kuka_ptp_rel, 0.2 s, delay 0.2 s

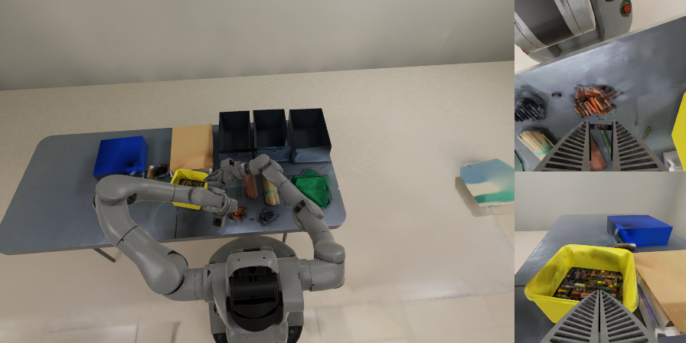R joints -24 -9 -45 -56 14 -14 57, 592 211 124, 8 89 -45, 100 -9 1, 0. L joints -50 46 138 -138 36 -7 -52, 428 89 118, 37 -12 -92, 30 95 0, 29. Camera -184 -6 1325, 56 -3 -83, -7 -100 -1

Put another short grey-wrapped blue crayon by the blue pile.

L: PTP_REL {A1 3.50, A2 -5.24, A3 -2.21, A4 2.07, A5 -0.17, A6 3.30, A7 -1.51}
L: GRIP(23.2)
